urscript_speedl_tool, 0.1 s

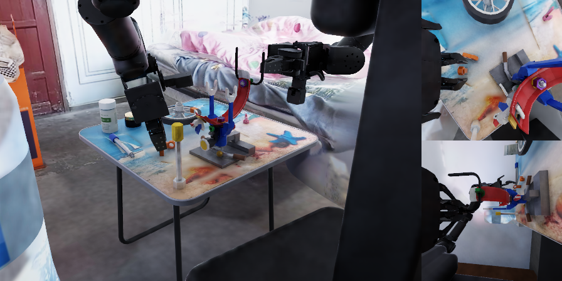R 147 224 990, -75 -2 -66, 66 0 -75, 5. L -138 421 944, 23 97 4, 16 1 -99, 38. Camera 461, 0 40 92, 100 0 0

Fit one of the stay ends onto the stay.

speedl(in_tool([0.000, 0.000, 0.000, 0.00, 0.00, 0.00]), a=5) # right
rq_move(255) # right
speedl(in_tool([0.004, 0.003, 0.003, 0.00, 0.00, 0.00]), a=5) # left
rq_move(164) # left
